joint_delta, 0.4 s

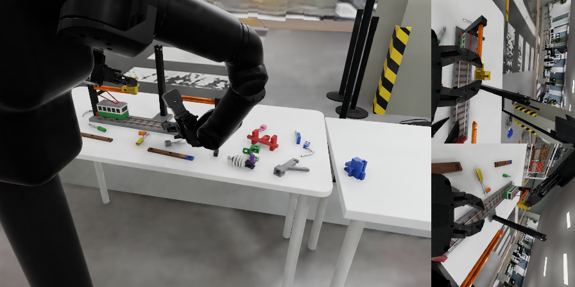R joints 123 -136 -59 -77 -50 -34 -23, 534 -109 70, 76 59 -26, 65 -70 31, 29. L joints -25 28 -46 -108 66 30 58, 579 73 180, 87 -6 -49, -7 -100 1, 36. Camera -420 -484 559, 84 19 -50, 22 -98 1

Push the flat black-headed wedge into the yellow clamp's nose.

R365578579532680481711499 L571605523378508473488499
